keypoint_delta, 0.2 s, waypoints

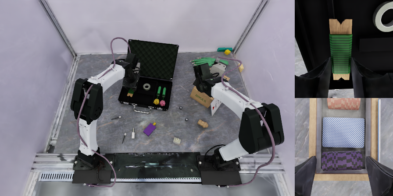R 308 733 488, 51 62 60, 76 0 -65, 82. L -116 802 524, 7 94 32, 97 1 -26, 31. Camera 859, -2 87 50, 100 3 0

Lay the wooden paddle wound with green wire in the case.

R501484496503503496496502503 L499513503468499508528500490
